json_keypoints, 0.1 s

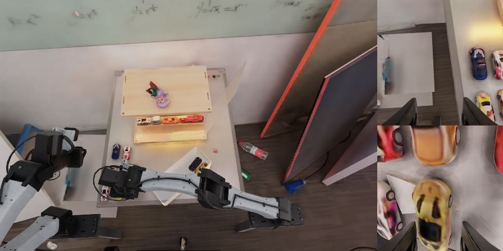R 117 210 21, 3 41 -91, -6 -91 -41, 40. L 242 344 163, 58 -6 -81, -10 -99 0, 40. Camera -93 -42 956, 47 -3 -88, -5 -100 1
{"right": {"points": [113.9, 161.1, 131.0, 119.3, 237.1, 33.6, 115.7, 182.5, 9.2]}, "left": {"points": [172.8, 350.6, 260.5, 239.0, 313.6, 162.7, 245.1, 373.5, 162.7]}}

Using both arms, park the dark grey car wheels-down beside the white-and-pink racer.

{"right": {"points": [120.2, 148.6, 176.0, 120.4, 229.6, 82.5, 122.3, 176.3, 55.5]}, "left": {"points": [172.7, 350.7, 260.4, 238.8, 313.2, 162.6, 244.9, 374.0, 162.6]}}
